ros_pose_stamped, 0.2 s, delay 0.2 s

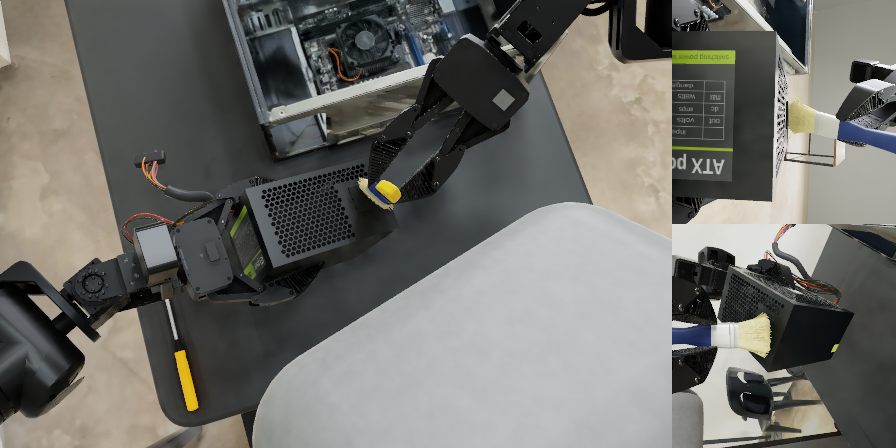R 279 -48 303, -38 74 -55, -83 -54 -15, 20. L 285 29 186, 7 -96 -28, -100 -7 0, 89. Camera 154 41 883, 18 -5 -98, -29 -96 0
right_pose: {position: {x: 0.2794, y: -0.0484, z: 0.3032}, orientation: {x: -0.791, y: 0.389, z: 0.381, w: 0.279}}
right_gripper: {position: 0.0197}
left_pose: {position: {x: 0.2845, y: 0.0292, z: 0.1861}, orientation: {x: 0.584, y: -0.544, z: 0.440, w: 0.410}}
left_gripper: {position: 0.0889}

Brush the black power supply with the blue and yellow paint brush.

right_pose: {position: {x: 0.2815, y: -0.0636, z: 0.2965}, orientation: {x: -0.790, y: 0.391, z: 0.380, w: 0.280}}
right_gripper: {position: 0.0000}
left_pose: {position: {x: 0.2845, y: 0.0292, z: 0.1860}, orientation: {x: 0.585, y: -0.544, z: 0.440, w: 0.410}}
left_gripper: {position: 0.0485}
